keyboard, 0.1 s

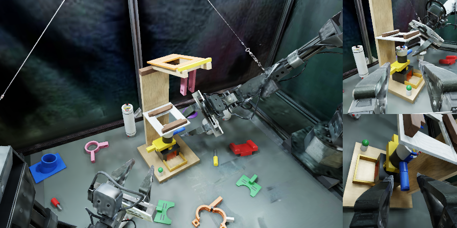R 36 528 512, -86 43 -26, -47 -50 73, 35. L -67 483 339, 37 -17 91, 92 0 -38, 45. Camera 633, 1 67 74, 100 -1 0

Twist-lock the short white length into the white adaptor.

R> d3 r1 w1 z26 L> x1
